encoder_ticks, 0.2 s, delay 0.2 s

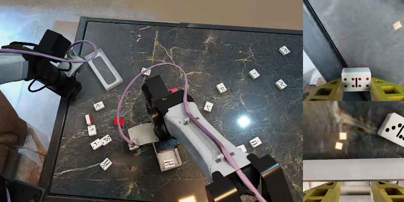R joints 41 114 77 -52 -6 -82, 260 -63 27, -7 8 -99, 84 54 -2, 35. L joints -8 104 59 -34 1 7, 341 258 16, 18 -5 -98, -26 -96 0, 29. Camera 96 -82 729, 36 10 -93, 28 -96 0
2512,3347,2919,1452,1978,1116,35,1958,3235,2721,1659,2065,2128,29

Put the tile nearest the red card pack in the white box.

2494,3305,3007,1305,1990,1146,34,1947,3187,2774,1543,2068,2131,24
